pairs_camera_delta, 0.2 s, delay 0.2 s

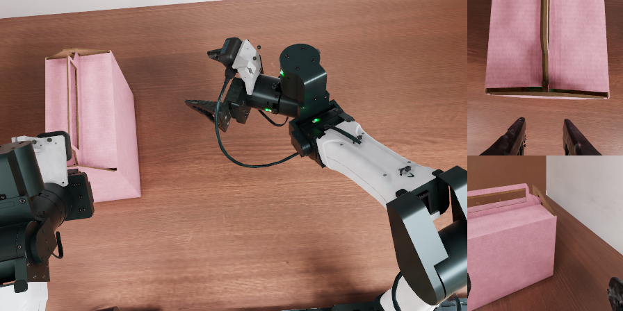R -50 -131 750, -92 -26 29, 35 -88 32, 96. L -259 40 695, -7 -26 96, 99 -12 4, 24. Camera 909, -1 -33 -94

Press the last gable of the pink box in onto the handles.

R: position x=+0 y=+0 z=+0 rotation rx=+0.1 ry=+0.0 rz=-0.1 | L: position x=-5 y=-26 z=+22 rotation rx=+0.7 ry=+1.2 rz=-1.3 grip=+1
